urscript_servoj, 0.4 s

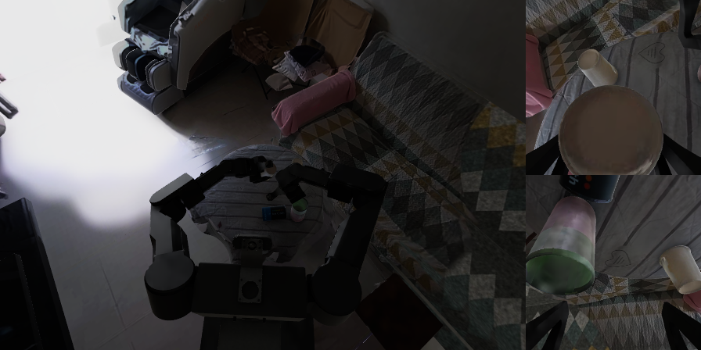R joints -80 26 99 -88 -54 51 83, 454 -142 179, 26 -29 -92, 87 48 9, 80. L joints 59 -21 -69 72 36 -32 -29, 545 -27 183, 35 -68 -64, -93 -16 -34, 62. Camera -105 -36 1234, 51 3 -86, 4 -100 0
servoj([-1.3889, 0.4582, 1.7225, -1.5347, -0.9450, 0.8944, 1.4527]) # right
rq_move(50) # right
servoj([1.0364, -0.3675, -1.2065, 1.2529, 0.6304, -0.5570, -0.4990]) # left
rq_move(96) # left

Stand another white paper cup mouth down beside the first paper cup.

rq_move(48) # right
servoj([0.9339, -0.2377, -1.1337, 1.0501, 0.6837, -0.3636, -0.4333]) # left
rq_move(102) # left
